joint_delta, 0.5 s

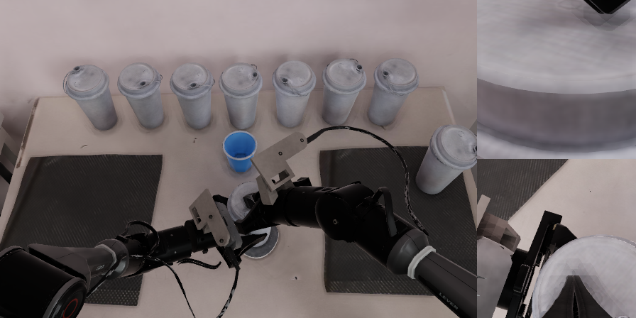R joints 36 90 -64 20 30 -13, 319 -17 173, 42 55 -72, 62 -76 -22, 0. L joints -25 112 -42 50 -56 -21, 327 -18 75, 36 -86 -36, -92 -40 3, 69. Camera -2 -14 848, 52 2 -86, -1 -100 -3

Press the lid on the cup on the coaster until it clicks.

R502497457468563535500 L498500501501500505495
